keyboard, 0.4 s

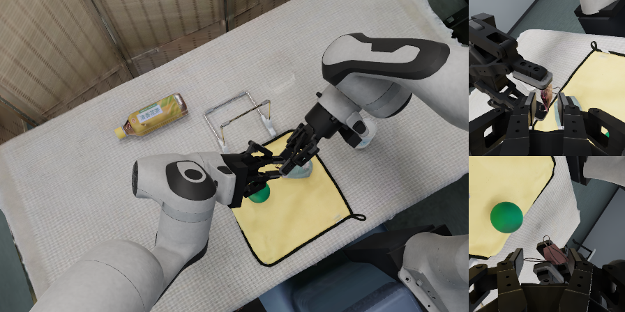R 119 850 209, -61 51 -61, 0 -77 -63, 50. L 98 852 199, 86 47 17, -16 58 -80, 26. Camera 1018, 0 97 26, 100 0 0

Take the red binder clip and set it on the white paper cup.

R> s1 x40 L> r1 l1 z16
